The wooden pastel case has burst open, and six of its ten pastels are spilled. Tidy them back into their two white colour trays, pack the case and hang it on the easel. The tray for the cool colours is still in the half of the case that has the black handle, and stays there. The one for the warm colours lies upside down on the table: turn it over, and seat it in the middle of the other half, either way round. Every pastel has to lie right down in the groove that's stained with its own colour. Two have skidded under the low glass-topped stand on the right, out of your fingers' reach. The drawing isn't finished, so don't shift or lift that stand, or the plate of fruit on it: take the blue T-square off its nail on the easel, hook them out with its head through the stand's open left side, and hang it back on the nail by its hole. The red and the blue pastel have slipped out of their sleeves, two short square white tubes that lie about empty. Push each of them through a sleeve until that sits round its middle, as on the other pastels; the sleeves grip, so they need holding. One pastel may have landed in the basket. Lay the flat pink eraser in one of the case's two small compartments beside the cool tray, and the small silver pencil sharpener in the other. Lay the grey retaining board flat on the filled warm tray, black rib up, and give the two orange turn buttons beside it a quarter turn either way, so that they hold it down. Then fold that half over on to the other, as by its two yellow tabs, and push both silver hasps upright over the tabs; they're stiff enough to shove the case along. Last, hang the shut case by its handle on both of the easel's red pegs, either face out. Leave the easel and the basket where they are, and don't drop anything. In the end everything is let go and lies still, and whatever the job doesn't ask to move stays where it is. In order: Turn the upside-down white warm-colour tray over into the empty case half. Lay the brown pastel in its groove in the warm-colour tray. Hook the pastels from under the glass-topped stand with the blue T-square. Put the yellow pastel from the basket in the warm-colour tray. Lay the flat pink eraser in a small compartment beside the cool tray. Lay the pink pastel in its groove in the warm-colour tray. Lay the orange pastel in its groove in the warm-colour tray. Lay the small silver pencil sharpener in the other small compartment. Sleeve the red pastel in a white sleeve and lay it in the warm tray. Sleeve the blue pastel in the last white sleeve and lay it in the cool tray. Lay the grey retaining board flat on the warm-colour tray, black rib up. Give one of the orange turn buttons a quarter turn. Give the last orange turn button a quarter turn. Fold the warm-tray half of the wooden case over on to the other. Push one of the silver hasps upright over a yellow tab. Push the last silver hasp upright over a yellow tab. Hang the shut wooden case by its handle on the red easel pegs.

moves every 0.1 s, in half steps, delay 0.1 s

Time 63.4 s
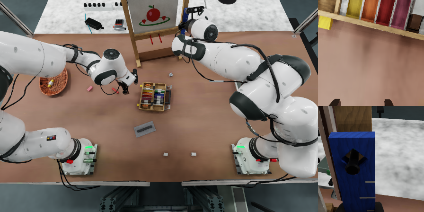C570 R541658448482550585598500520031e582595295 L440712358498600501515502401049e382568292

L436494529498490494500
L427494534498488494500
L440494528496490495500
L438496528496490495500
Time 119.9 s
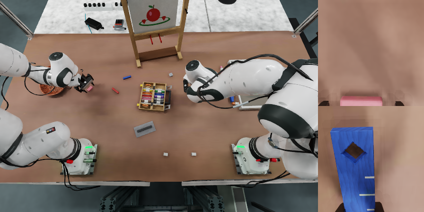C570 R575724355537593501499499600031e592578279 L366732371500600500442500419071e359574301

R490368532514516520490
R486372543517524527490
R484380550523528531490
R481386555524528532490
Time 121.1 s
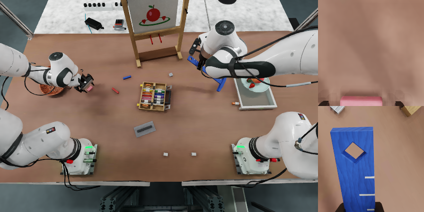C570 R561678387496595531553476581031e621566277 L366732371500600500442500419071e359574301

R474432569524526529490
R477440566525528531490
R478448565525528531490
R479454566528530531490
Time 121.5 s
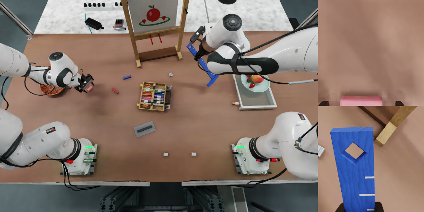C570 R556669397486589543569477568031e621566278 L366732371500600500442500419071e359574301

R481460568529530528490
R480466571529532528490
R480472573530530527490
R480474576530530527490e440520516
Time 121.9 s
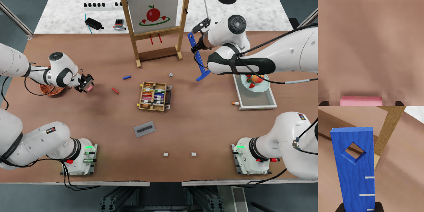C570 R552663407480579557584484552031e617567279 L366732371500600500442500419071e359574301

R477474579532532526490e425526516
R475474583532532526490
R470472587530532527490
R469472591532530526490
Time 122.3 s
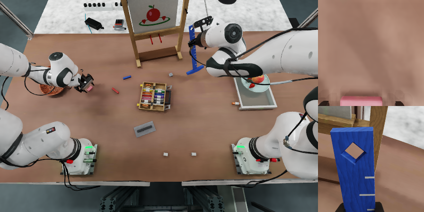C570 R550660417479568571594494533031e607571280 L366732371500600500442500419071e359574301

R467474589531526521490
R466476585528524518490
R473480561520514509490
R476482556515508503490
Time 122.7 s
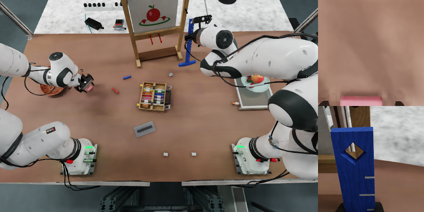C570 R546660426482559579598501522031e596577282 L366732371500600500442500419071e359574301

R481480552510502500490
R488476551509500498490
R491480549506498498490
R492484540
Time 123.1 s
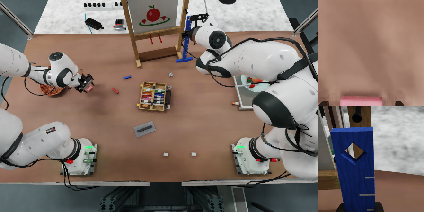C570 R544659433483556581598501520031e591582286 L366732371500600500442500419071e359574301

R490490535
R489492530503498495490
R489492525503496495490
R489492525503496495490
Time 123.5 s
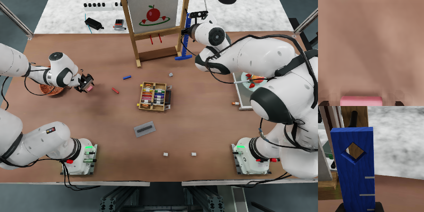C570 R543659436483556581598502520031e591583289 L366732371500600500442500419071e359574301

R492492525503496495490
R493492524503496495490
R495490519502496493490
R496490514502496493490
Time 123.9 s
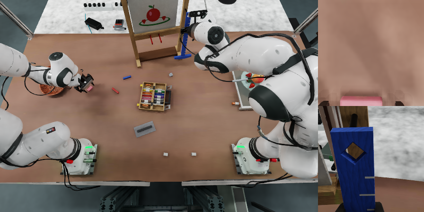C570 R543659438483556581598503519031e591584290 L366732371500600500442500419071e359574301

R495490509502496493490
R495490507504496492490
R497490505504496492490
R497492505502496493490
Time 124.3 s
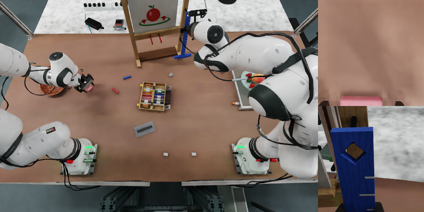C570 R543659439483556581598502520031e591584291 L366732371500600500442500419071e359574301

R498494504503498495490
R501496502
hold
hold
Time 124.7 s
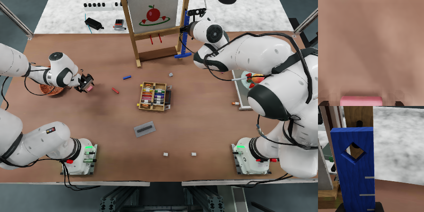C570 R542658440483556581598499521031e591584291 L366732371500600500442500419071e359574301

hold
R497498497
R496498495
hold
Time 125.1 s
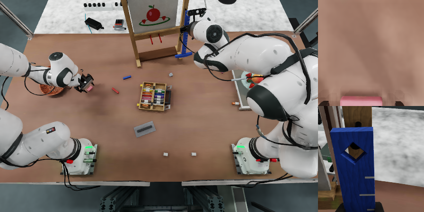C570 R542658440483555582598498521031e590584291 L366732371500600500442500419071e359574301

hold
hold
R503502500
R502504499
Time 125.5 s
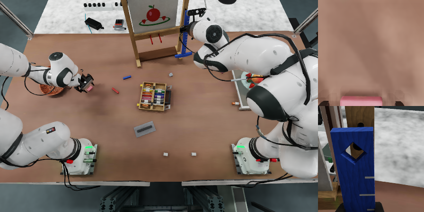C570 R542658440483555582598498521031e590584291 L366732371500600500442500419071e359574301

R501504502498500501490
R501504504
R501504507496500501490
R500504510
R499502511
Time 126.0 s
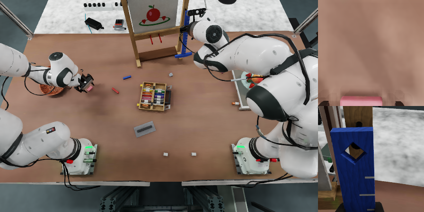C570 R543659440484556582598499520031e590585291 L366732371500600500442500419071e359574301

R497498513
R495496512
R493496514
R493496514
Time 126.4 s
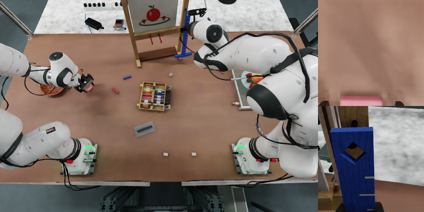C570 R543659441483556581598500520031e591585292 L366732371500600500442500419071e359574301

R493498514
R495498512
R495498509
R495498509
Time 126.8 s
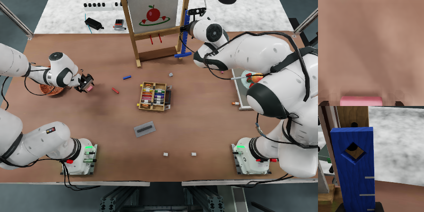C570 R543658441483556581598500520031e591585293 L366732371500600500442500419071e359574301

R495498509
R495500509
R496500508
R499502508
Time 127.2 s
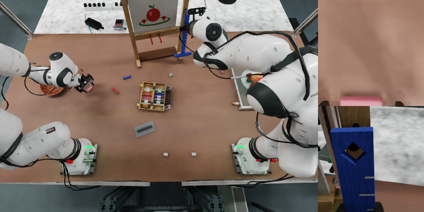C570 R542659442483556581598500520031e591585294 L366732371500600500442500419071e359574301

R501504504
R500504503
R497506500
R498506501
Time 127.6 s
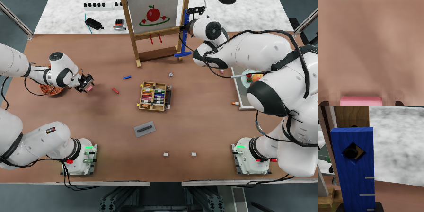C570 R542659443483557581598500520031e592585295 L366732371500600500442500419071e359574301

R498504504
R498504507
R498504507
R498504507
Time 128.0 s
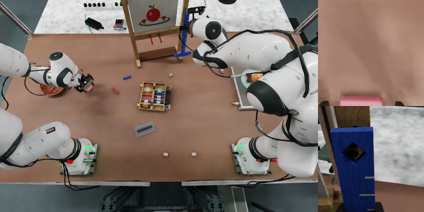C570 R542659444483557581598500520031e592586295 L366732371500600500442500419071e359574301

R499504508503498500490
R498504510506498501490
R497504513508500501490
R496504514510500502490
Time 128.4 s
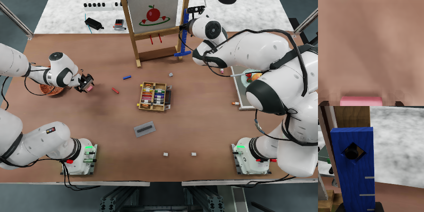C570 R542659445483556581598500521031e591587296 L366732371500600500442500419071e359574301

R497502515513500503490
R497500515513500503490
R497500515512502505490
R496500514512504505490
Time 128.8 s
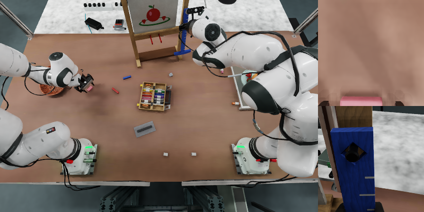C570 R541659447482553583597498523031e589589297 L366732371500600500442500419071e359574301

R496500514512504505490
R496500511512504505490
R496500511514504507490
R496502508511504507490
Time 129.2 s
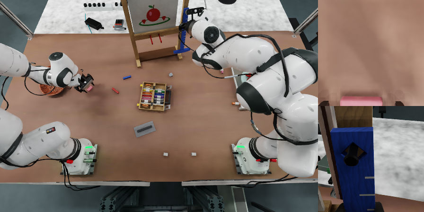C570 R541659449481549585597498523031e587592298 L366732371500600500442500419071e359574301

R497504505508504506490
R500504503507504505490
R500504500504504505490
R500504497504504505490
